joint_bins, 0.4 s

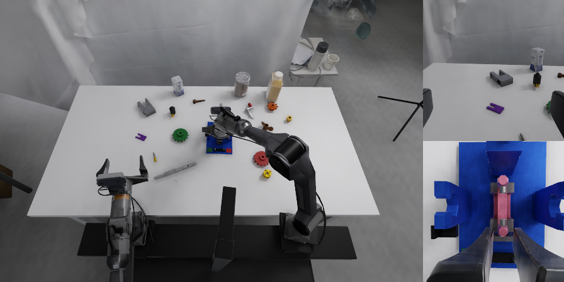R joints 57 120 -89 -16 53 53, 381 -23 79, 34 0 -94, -4 -100 -2, 19. L joints 7 1 -1 5 8 -3, 186 322 208, 99 13 -7, 13 -99 -7, 105. Camera -173 38 927, 52 -2 -85, -1 -100 2

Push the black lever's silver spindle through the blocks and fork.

104 101 139 148 138 138 44 128 128 128 128 128 128 254
